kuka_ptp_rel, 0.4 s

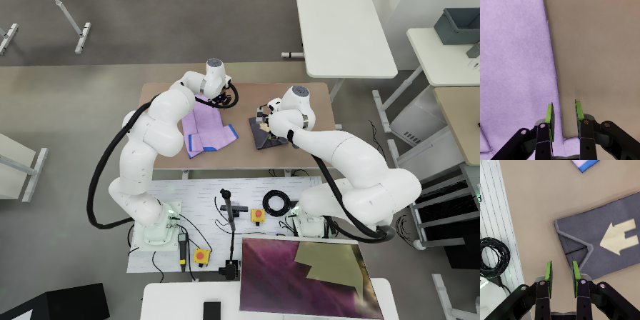R joints 15 -30 10 -150 19 125 -67, 345 -201 145, 2 20 -98, 99 -11 0, 31. L joints -40 30 12 -93 -8 122 -36, 594 69 47, 0 0 -100, 22 -97 0, 31. Camera -240 -25 1150, 41 -1 -91, -3 -100 0

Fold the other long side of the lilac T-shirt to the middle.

R: GRIP(31.1)
L: PTP_REL {A1 0.25, A2 -1.31, A3 0.23, A4 -3.97, A5 -0.04, A6 2.60, A7 1.87}
L: GRIP(30.6)
